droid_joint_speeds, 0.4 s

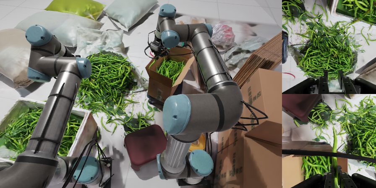R joints 91 -80 79 -97 -86 37, 597 -117 560, 13 6 -99, 58 81 13, 9. L joints 84 -105 103 -115 -87 -6, 503 359 621, 45 0 -89, 0 100 0, 25. Camera -136 21 1228, 57 -3 -82, -5 -100 0

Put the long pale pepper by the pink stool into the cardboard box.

[-0.19, 0.52, -0.21, -0.06, -0.24, 0.00, 0.91, 0.00, 0.00, 0.00, 0.00, 0.00, 0.00, 0.72]
